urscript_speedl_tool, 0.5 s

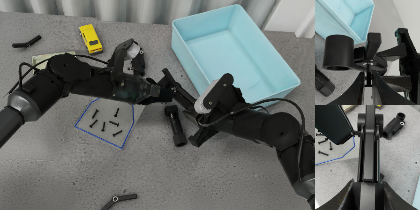R 142 562 324, -54 65 54, 64 -10 76, 30. L 68 531 337, 91 40 10, 40 -78 -48, 7. Camera 714, 9 86 51, 99 -11 0

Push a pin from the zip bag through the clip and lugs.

speedl(in_tool([0.001, -0.001, 0.000, 0.00, 0.00, -0.02]), a=5) # right
rq_move(255) # right
speedl(in_tool([0.022, 0.001, 0.014, 0.00, 0.00, 0.00]), a=5) # left
rq_move(255) # left
